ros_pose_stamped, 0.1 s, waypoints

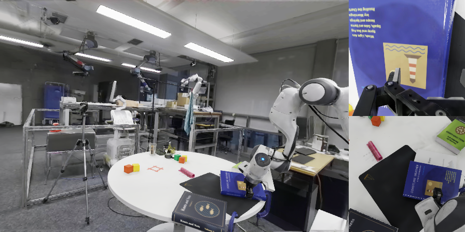R 485 -88 57, 38 -51 -77, -46 62 -64, 87. Camera 68 939 549, 73 -67 -7, -67 -74 8
pose: {position: {x: 0.4854, y: -0.0881, z: 0.0574}, orientation: {x: -0.296, y: 0.892, z: -0.324, w: 0.109}}
gripper: {position: 0.0873}

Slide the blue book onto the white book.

pose: {position: {x: 0.4977, y: -0.0918, z: 0.0514}, orientation: {x: -0.304, y: 0.889, z: -0.326, w: 0.107}}
gripper: {position: 0.0876}
